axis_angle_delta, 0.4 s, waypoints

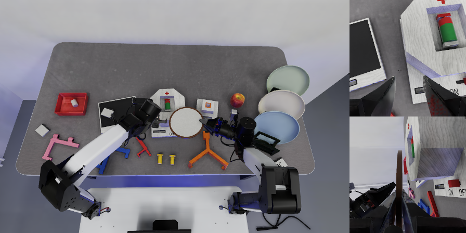R 333 -154 150, 46 87 -14, -7 -13 -99, 6. L 350 74 149, 54 -5 -84, -8 -100 1, 33. Camera -1 -6 942, 41 -4 -91, -2 -100 3

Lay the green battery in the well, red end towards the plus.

right position: 8.8 4.0 -0.8; rotation: -0.05 -0.35 -0.94 2.4; gripper: 0.0
left position: -7.4 9.3 4.3; rotation: -0.13 -0.61 -0.78 14.2; gripper: 3.3
